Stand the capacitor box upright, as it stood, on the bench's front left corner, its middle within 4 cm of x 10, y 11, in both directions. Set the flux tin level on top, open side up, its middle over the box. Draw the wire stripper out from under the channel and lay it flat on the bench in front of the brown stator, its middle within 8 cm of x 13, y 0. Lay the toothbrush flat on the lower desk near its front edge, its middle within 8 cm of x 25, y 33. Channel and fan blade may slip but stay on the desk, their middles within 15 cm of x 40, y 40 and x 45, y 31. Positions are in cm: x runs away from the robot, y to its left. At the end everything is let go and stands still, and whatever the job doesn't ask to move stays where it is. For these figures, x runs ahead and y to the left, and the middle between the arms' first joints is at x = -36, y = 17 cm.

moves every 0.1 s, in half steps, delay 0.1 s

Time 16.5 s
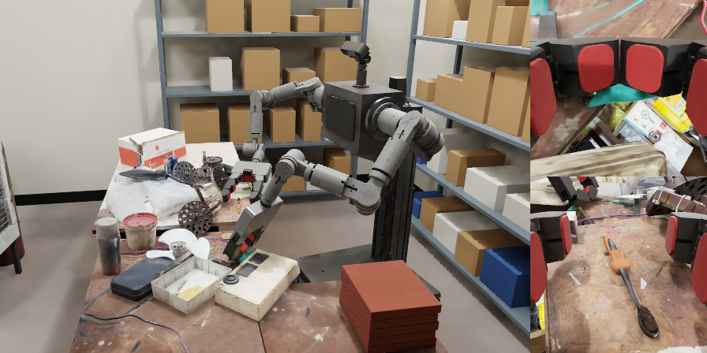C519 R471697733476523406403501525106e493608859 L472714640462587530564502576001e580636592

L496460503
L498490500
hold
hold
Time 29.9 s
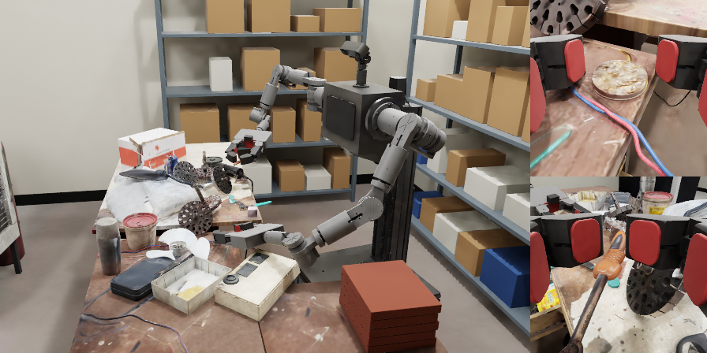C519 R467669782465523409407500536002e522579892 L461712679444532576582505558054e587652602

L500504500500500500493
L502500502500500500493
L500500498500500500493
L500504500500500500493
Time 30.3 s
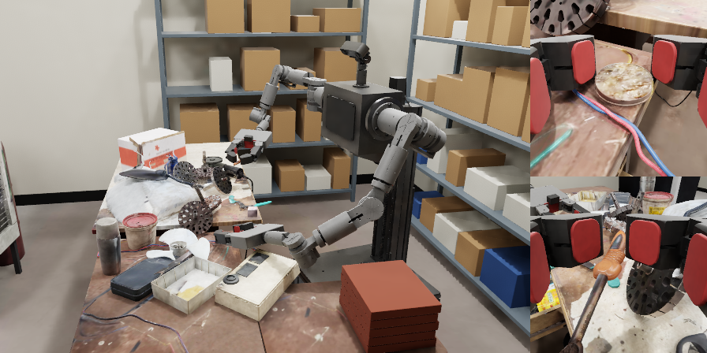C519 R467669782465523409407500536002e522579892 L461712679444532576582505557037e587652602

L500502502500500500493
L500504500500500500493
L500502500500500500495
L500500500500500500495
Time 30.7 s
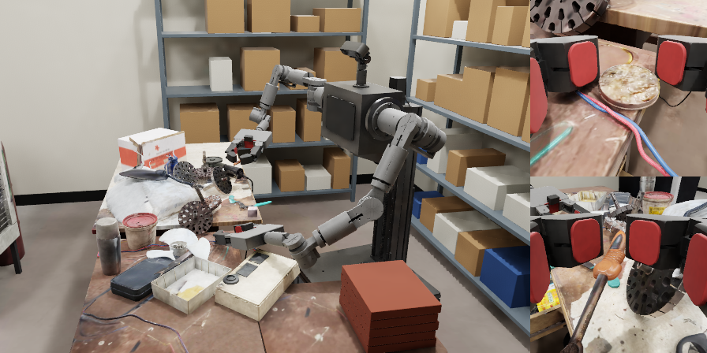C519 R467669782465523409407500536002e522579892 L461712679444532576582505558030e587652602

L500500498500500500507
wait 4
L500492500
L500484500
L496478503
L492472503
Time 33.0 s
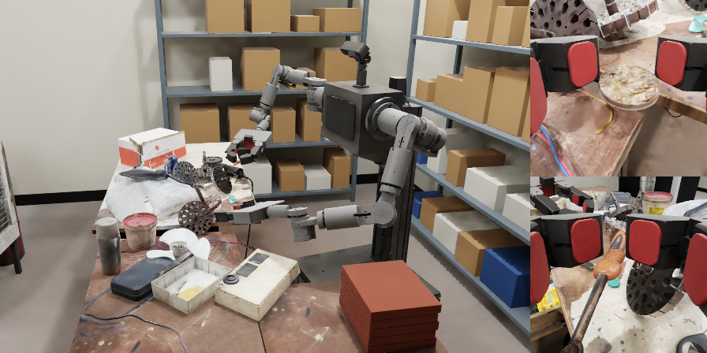C519 R467669782465523409407500536002e522579892 L461694692439534572578506563029e595652594

L541472563502492500500
L541478551502494500500
L542484542502496500500e480446458
L530492526
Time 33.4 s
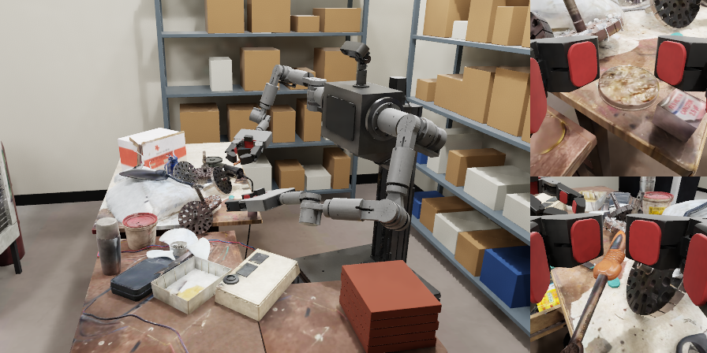C519 R467669782465523409407500536002e522579892 L470689706436533569574504567029e596648588

L516492512500496500500
L514498510
L511500509
L516498514
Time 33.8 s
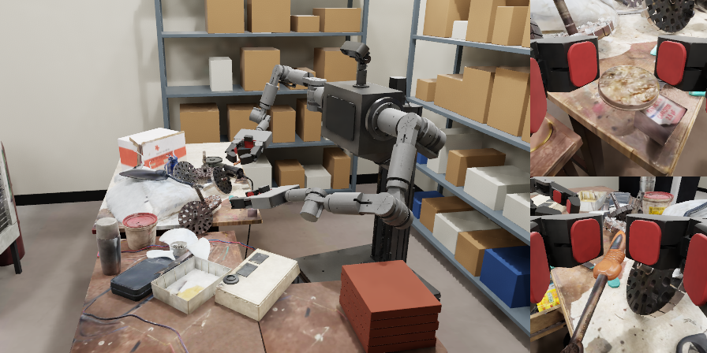C519 R467669782465523409407500536002e522579892 L473687708435533568573503568029e594643584

L520496515498496500500
L529498518498492502500e583622573
L533504520498490502500e590620590
L526510512498492500500
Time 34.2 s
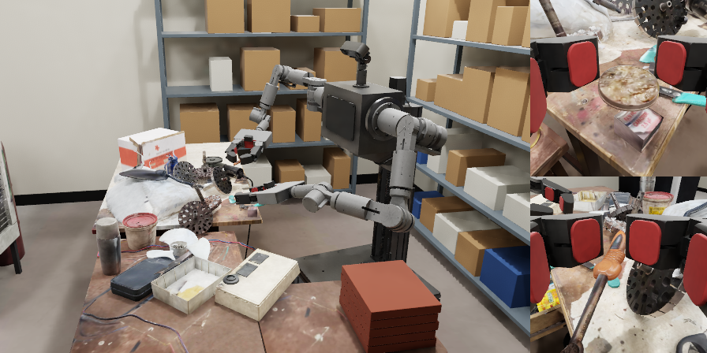C519 R467669782465523409407500536002e522579892 L478685712432532566571505570029e603655591

L519512507
L509502505
L504502501e517518524
Le515516522
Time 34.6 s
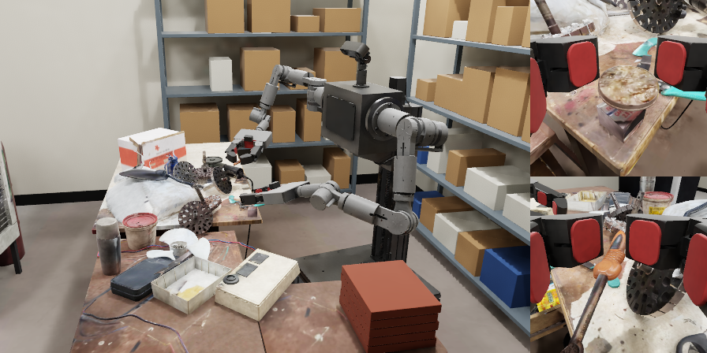C519 R467669782465523409407500536002e522579892 L482687714431533564569506572029e610664600

hold
hold
hold
hold
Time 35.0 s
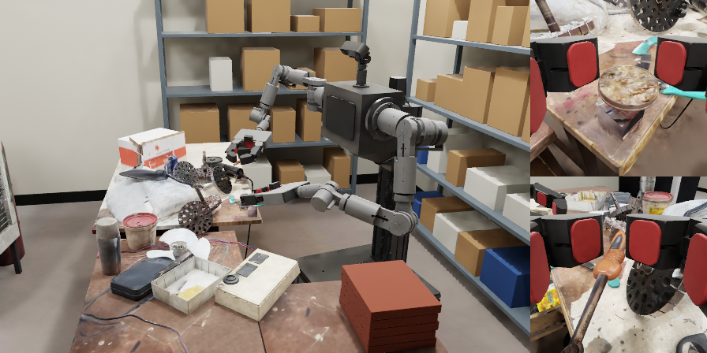C519 R467669782465523409407500536002e522579892 L482687714431533564569505572028e612666602

hold
L498514498501498496500
L497526496503498493500
L497526496503500495500
L498524498503500495500e518516526
L500518500e524526541
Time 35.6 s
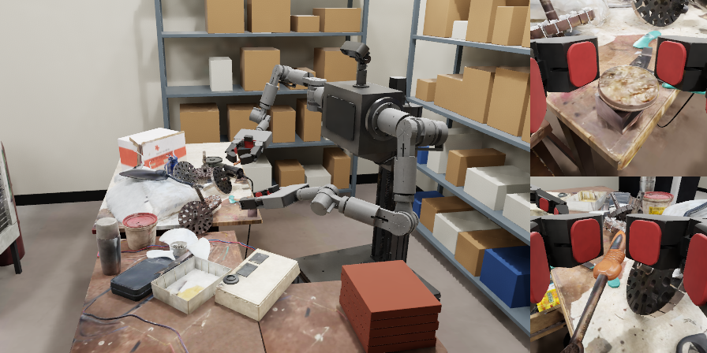C519 R467669782465523409407500536002e522579892 L482691714431534565569502572028e612666602

L500516498
L500508500
Le505506509
Le505506509
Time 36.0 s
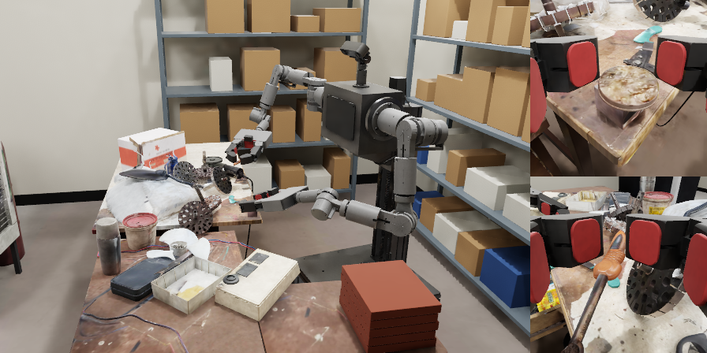C519 R467669782465523409407500536002e522579892 L481694713432534565569501573028e615669607

hold
hold
hold
hold
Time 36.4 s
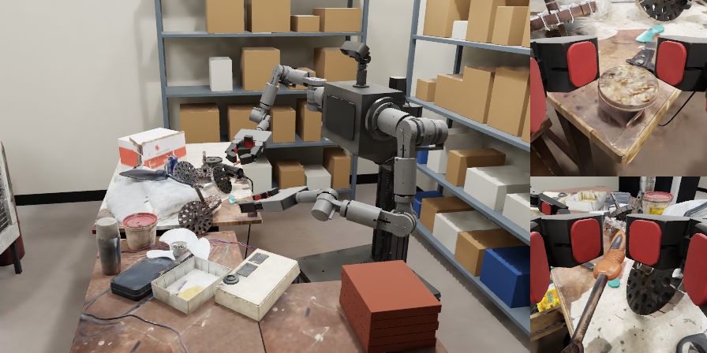C519 R467669782465523409407500536002e522579892 L481694713432534565569501573028e615669607

L500500500500500500507
L502500502500500500540
L503502504500500500540
L503500504500500500540
L502498502500500500540e512512527
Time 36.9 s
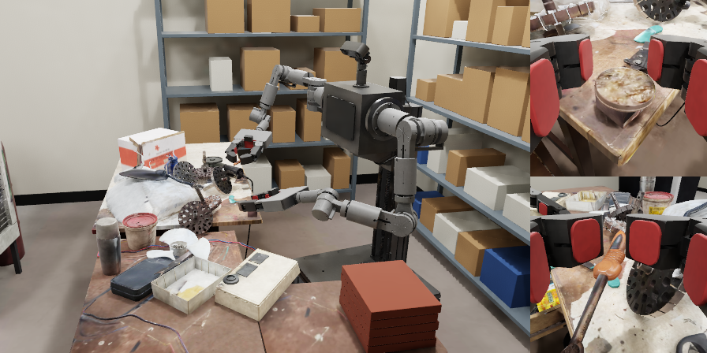C519 R467669782465523409407500536002e521579891 L482693714432534565569501572076e616670609

R495504478 L500496500500500500530e514514530
R492506455499500504500 L500494502500500500509
R489510423497500507500 L502484500
R484512401497500507500 L500472500
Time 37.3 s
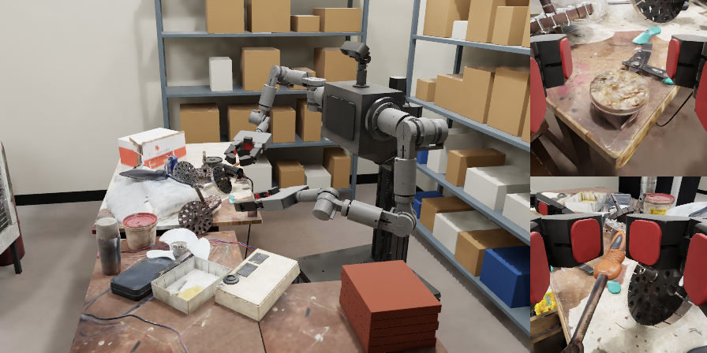C519 R465670776465521409407499536002e516581888 L482692714432534565569501572106e617671611

R483514381497500508500 L506478469497502496500
R480516370497502510500 L512486440495504493500e493486467
R483514363497502510500 L515482409495504491500e494474444
R483512365497502510500e434554404 L519478394492506489500
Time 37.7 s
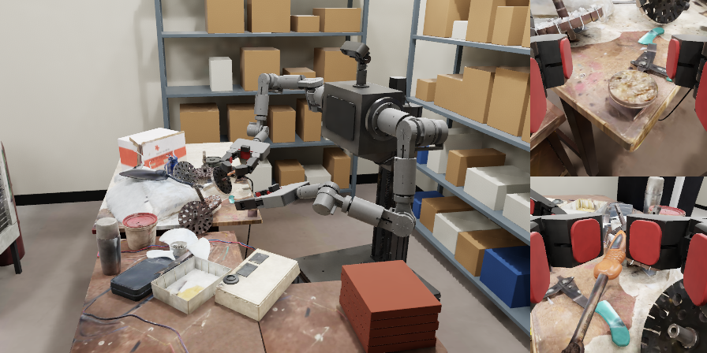C519 R461672750463517409407492536002e501590874 L484688706434538565570499571106e616668606

R483510365497502510500e441552397 L522478386492504489500
R485508363497502510500 L523478378493502493500
R488510360499502508500 L525478377493500495500
R489512362501504506500 L525478377493498497500
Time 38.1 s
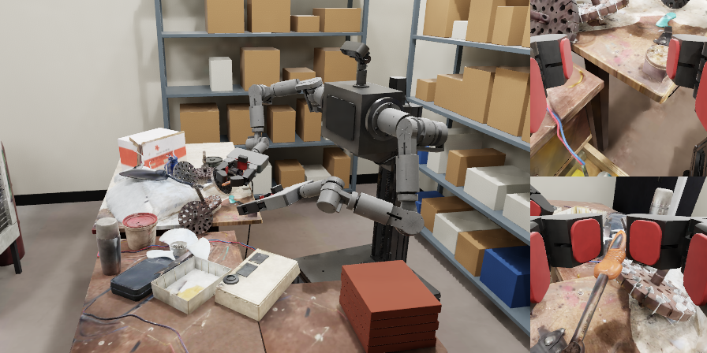C519 R457674717460512409409485538002e490602851 L489683677438546564572499570106e619657588

R493516362501504504500 L527482379494496499500e557440429
R495522361502506502500 L527484375496494503500e568440436
R499534363504508497500e499544377 L529484373499494504500
R501540367505510493500e510542373 L531488378498494502500
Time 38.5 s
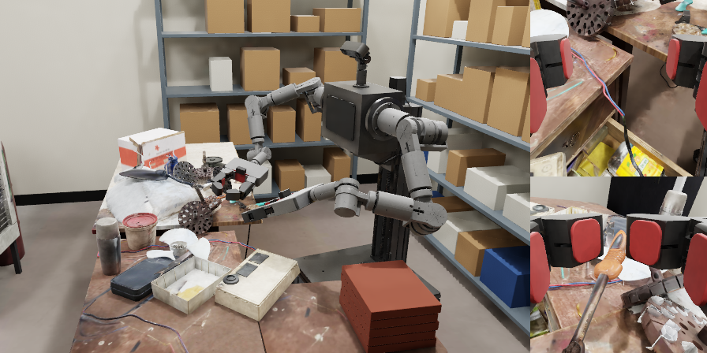C519 R455679688455513411411482542002e488613829 L494678650435547560569503572106e631646576

R504552370507514491500 L534484380498494502500
R505562376508514487500 L534486386501496504500e554466482
R510568382510516482500 L528484397e540466482
R516572383511518480500 L524484414504500501500
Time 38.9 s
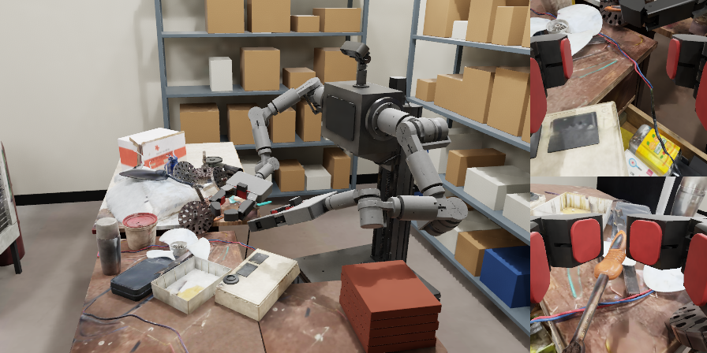C519 R455689665449521417414486549002e493621806 L500675628432546557567505575106e641642573

R512566397511518480500 L521488432
R513564409511516480500e570518395 L517488449
R514550429508512485500 L509494475
R509538450506510487500 L501498494
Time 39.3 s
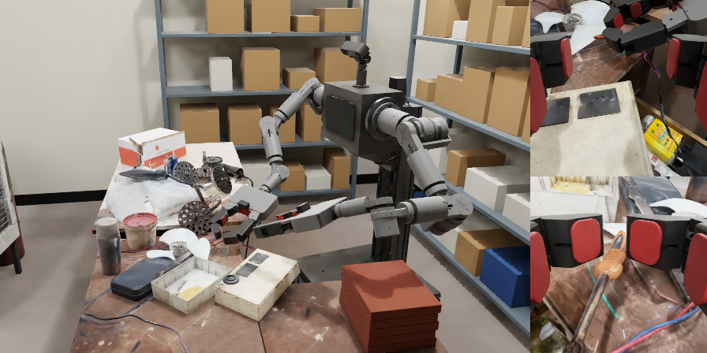C519 R456703645442534426420492559002e505627784 L504673615432545558567504574106e643638572

R504530473503504493500
R502526488
R498522498
R500516500
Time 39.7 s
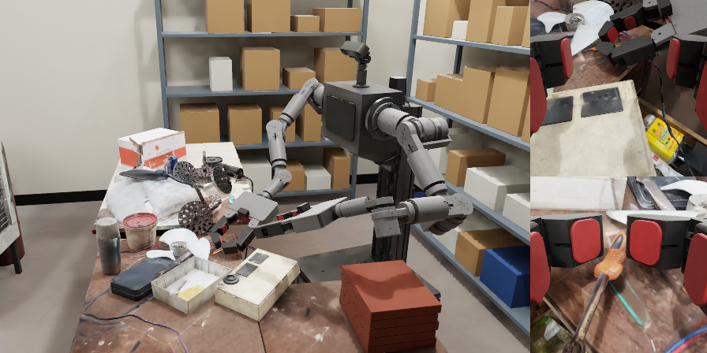C519 R455710640441538429422493562002e512630777 L504673615432545558567504574106e643638572

R502506500
hold
hold
hold
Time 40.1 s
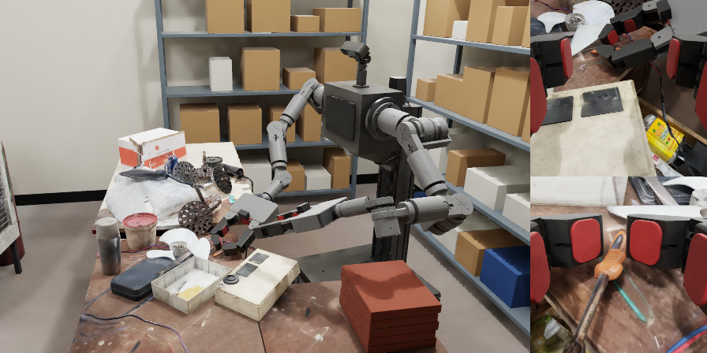C519 R456711640441538429421493561002e513631777 L504673615432545558567504574106e643638572

R502498498500500500540
R502496498500500500540
R508484497500500500540
R513474494500500500540
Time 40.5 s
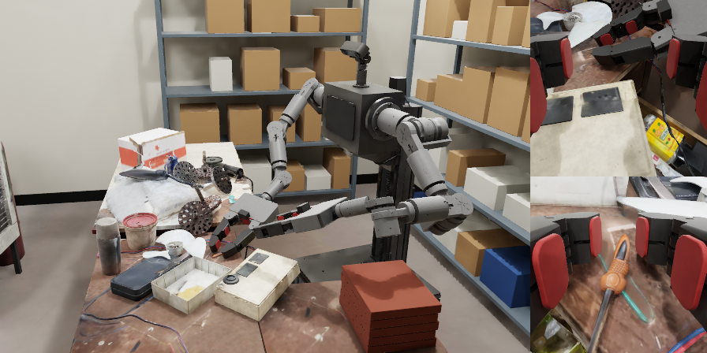C519 R457710640442538428421494561055e513630777 L504673615432545558567504574106e643638572

R518454496500500500540
R522442499500500500526
R521434509500502500509
R525430519
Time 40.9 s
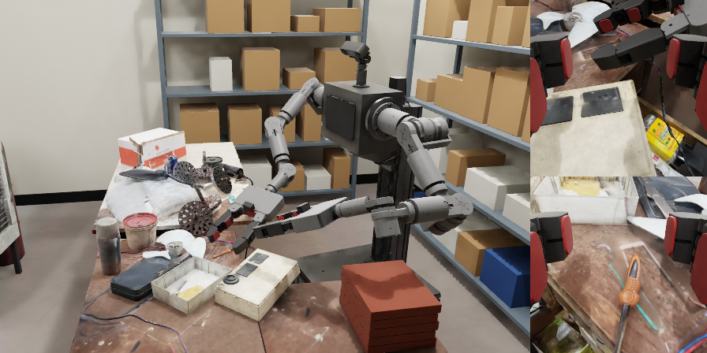C519 R463698639442538428421494561106e509624778 L504673615432545558567504574106e643638572

R522440525e471472520
R520450527e475480522
R514466524
R507480519
